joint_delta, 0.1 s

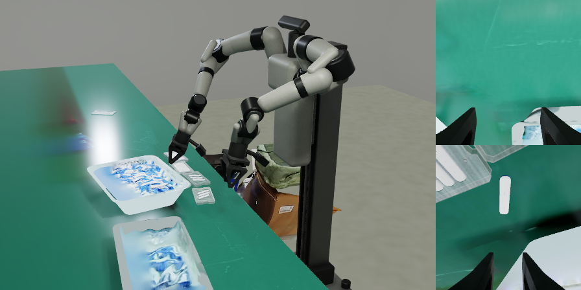R joints -65 50 -92 -105 -55 4 -53, 434 -158 73, 40 -14 -91, 35 94 1, 21. L joints -70 78 -80 -112 -73 -44 -26, 357 294 160, 26 -1 -97, 7 100 1, 47. Camera 885 1717 839, -31 -89 -34, -95 33 0

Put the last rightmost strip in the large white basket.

R524484492511485536496501 L500503500501500500500501
